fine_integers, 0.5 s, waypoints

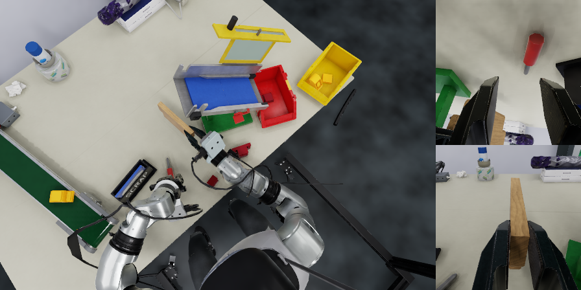R 369 -110 116, 98 18 -2, 18 -98 -4, 14. L 298 5 67, 38 -27 -89, 37 92 -12, 36. Camera 136 -33 823, 21 -16 -96, -60 -80 0
36921,-10979,11614,-21319,-1497,-20905,1385,29830,488,6738,4662,26492,-2794,3553

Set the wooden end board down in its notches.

34801,-8918,17656,-20134,-793,-20502,0,30188,1512,5199,5478,26840,-1257,3642
